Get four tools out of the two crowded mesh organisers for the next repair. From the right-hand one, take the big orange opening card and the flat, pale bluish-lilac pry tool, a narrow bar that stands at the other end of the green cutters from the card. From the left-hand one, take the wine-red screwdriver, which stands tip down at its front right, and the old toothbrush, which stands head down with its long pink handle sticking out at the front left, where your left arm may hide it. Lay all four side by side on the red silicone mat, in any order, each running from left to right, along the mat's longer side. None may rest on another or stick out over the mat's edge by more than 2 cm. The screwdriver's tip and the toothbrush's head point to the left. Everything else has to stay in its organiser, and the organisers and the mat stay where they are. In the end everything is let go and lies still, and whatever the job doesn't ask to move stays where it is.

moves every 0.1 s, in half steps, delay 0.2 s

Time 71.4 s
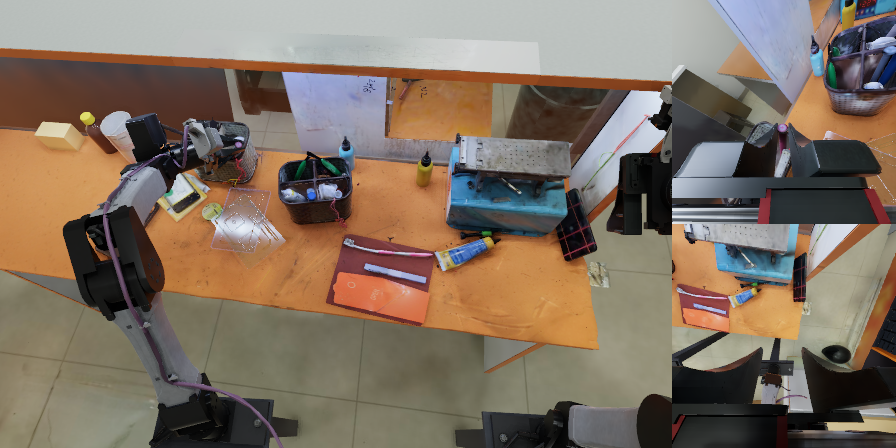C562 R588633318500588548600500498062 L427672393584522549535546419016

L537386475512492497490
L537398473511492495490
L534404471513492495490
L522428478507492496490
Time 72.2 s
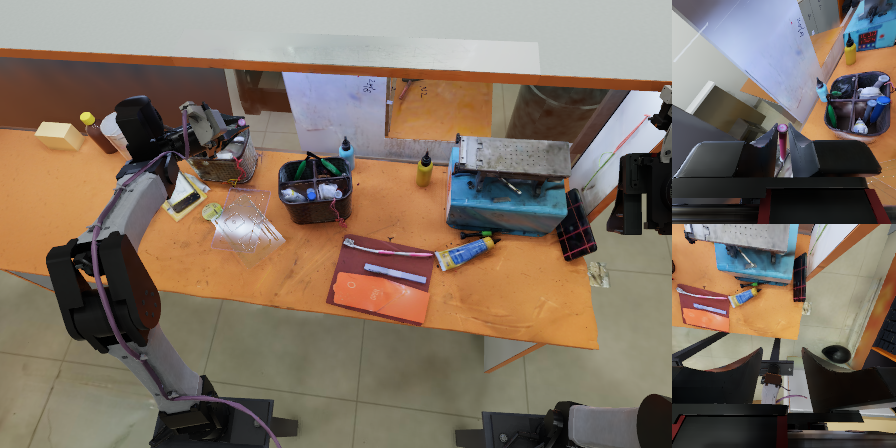C562 R588633318500588548600500498062 L435652388583515554539554425016

L503468493
L504470493
L503476495
L504488499
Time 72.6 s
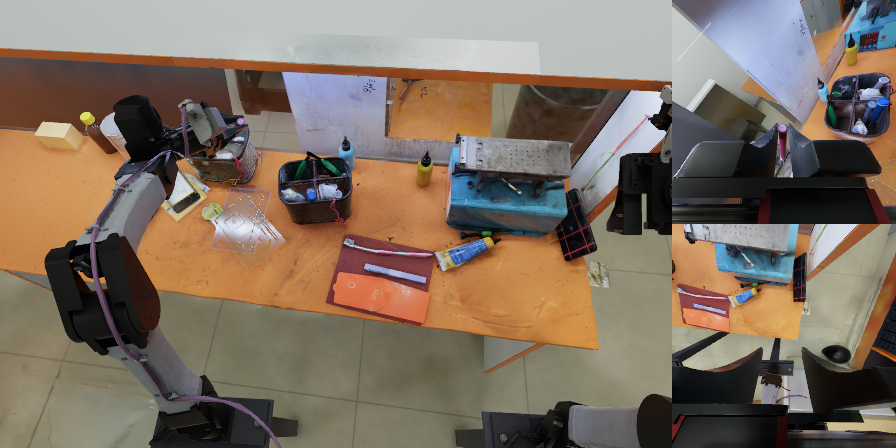C562 R588633318500588548600500498062 L435649387582515555540554426016

hold
hold
hold
hold
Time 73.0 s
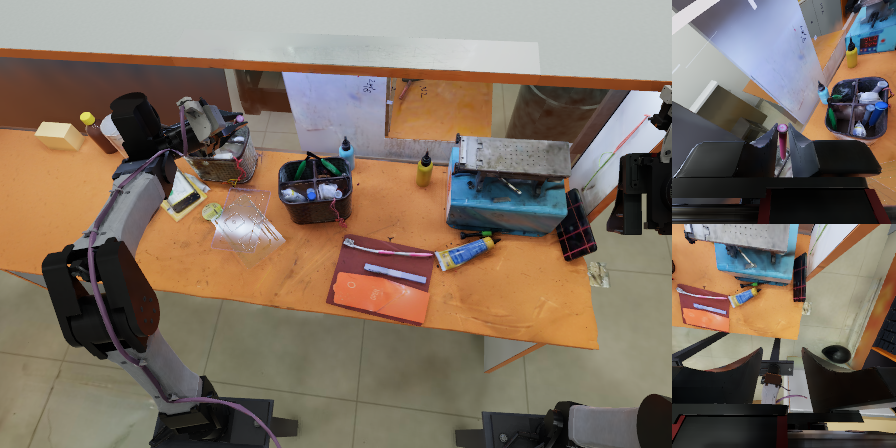C562 R588633318500588548600500498062 L435648387582514556541554426016

L516486482500502502490
L534472459500504502490
L532470462503504503490
L536468452505506505490
L535480449501506506490
L542486443499508506490
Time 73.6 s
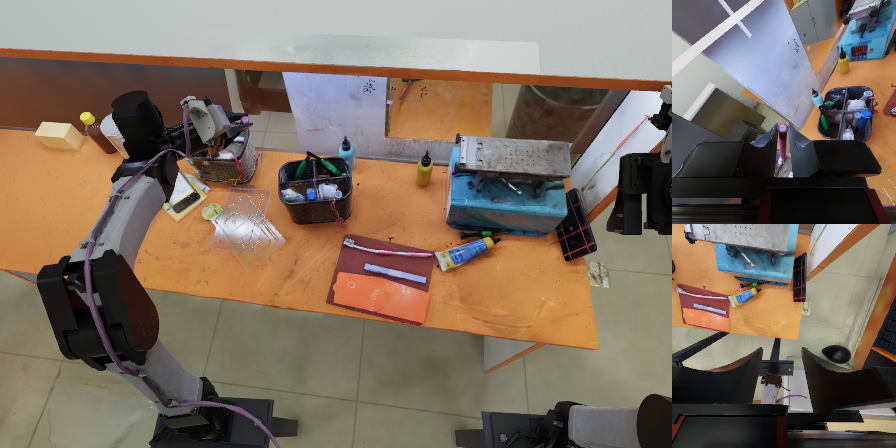C562 R588633318500588548600500498062 L441642381583515554539554425016

L550480443503508505490
L555480444504510507490
L559486443501510506490
L540494462503506505490
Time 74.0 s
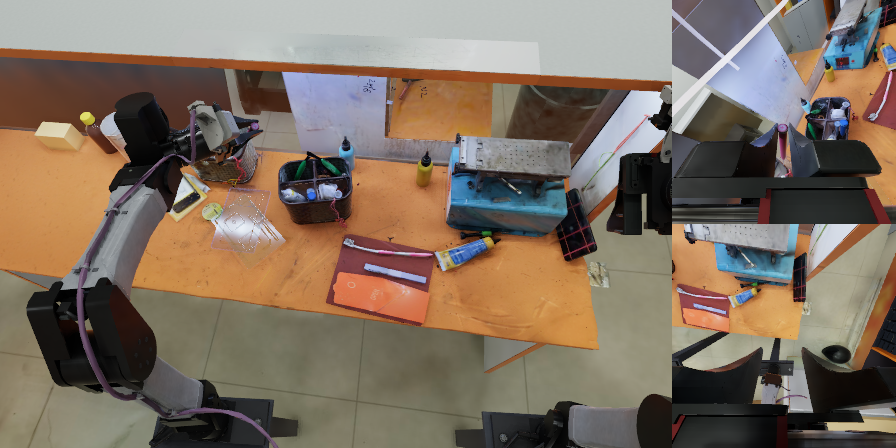C562 R588633318500588548600500498062 L450638371585517549534553422016

L544498469501508504490
L553504471499508502490
L568502467499512502490
L549502474499508502490
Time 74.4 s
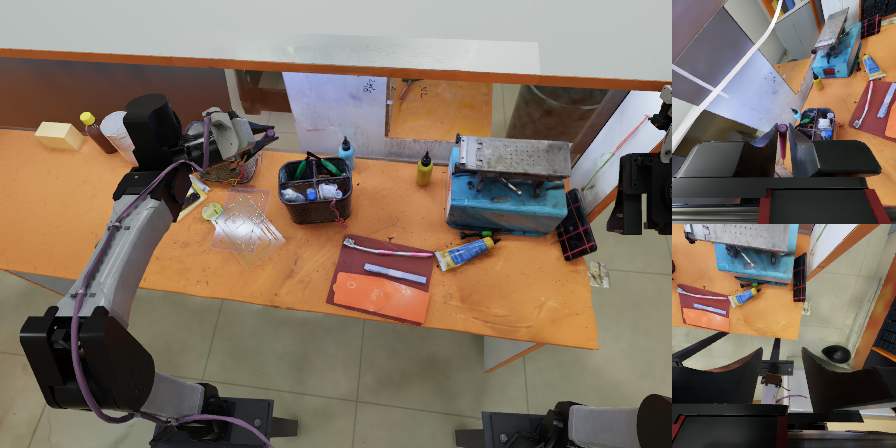C562 R588633318500588548600500498062 L459635364588518544529554421016

L551502480496508501490
L560502484496508499490
L576500482496510499490
L555500489496508499490
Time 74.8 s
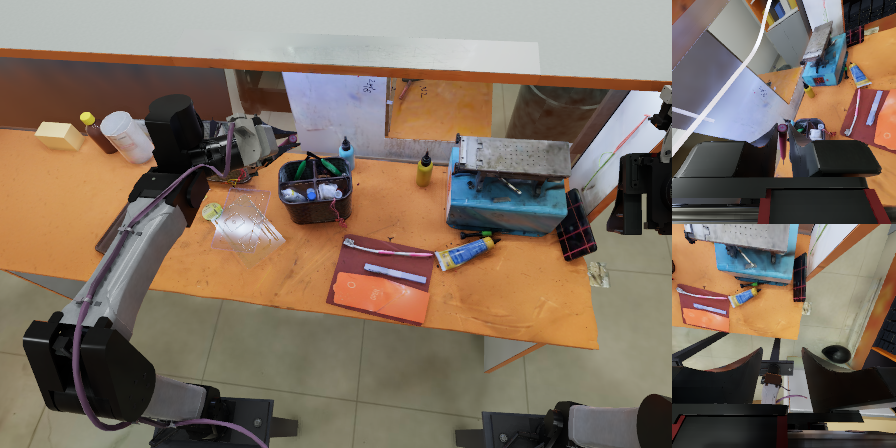C562 R588633318500588548600500498062 L469634360591519538523553419016

L554498493498506499490
L563498496498506499490
L580498491498508500490
L560500500
